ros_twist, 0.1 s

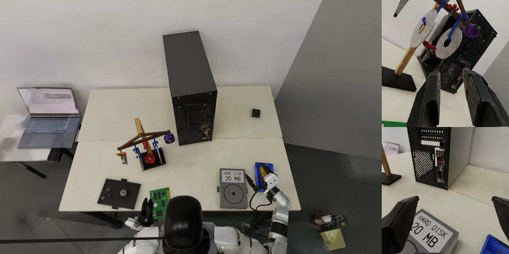R 280 -296 186, 85 52 -8, 52 -85 4, 81. L 157 168 176, 95 -9 30, -25 -80 55, 23. Camera -83 -37 1147, 53 2 -85, -1 -100 -3

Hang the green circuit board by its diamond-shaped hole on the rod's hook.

right_twist: {linear: {x: 0.000, y: 0.000, z: 0.000}, angular: {x: 0.00, y: 0.00, z: 0.00}}
right_gripper: {position: 0.081}
left_twist: {linear: {x: -0.088, y: -0.019, z: -0.089}, angular: {x: -0.62, y: 0.30, z: -0.13}}
left_gripper: {position: 0.022}
